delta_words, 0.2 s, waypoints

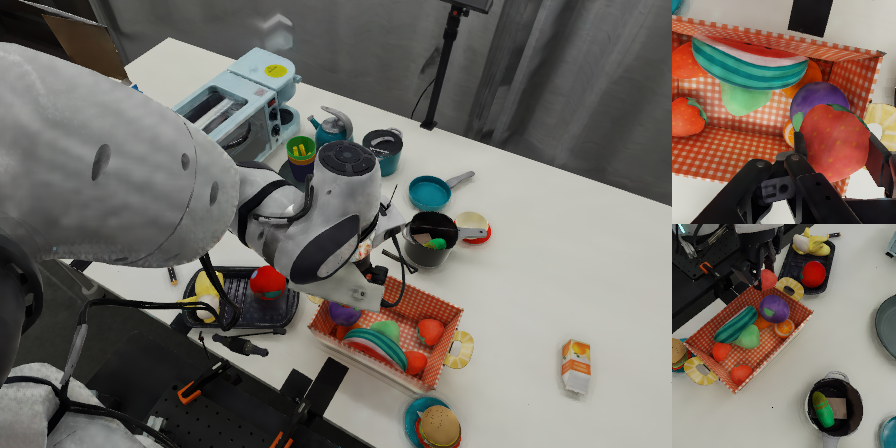R 19 686 367, 2 100 2, -95 1 30, 45. Camera 871, 0 80 60, 100 0 0

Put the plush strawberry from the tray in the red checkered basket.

R right 52 up 2 away 2 tipnear 1 cw 3 tipleft 1 close 41
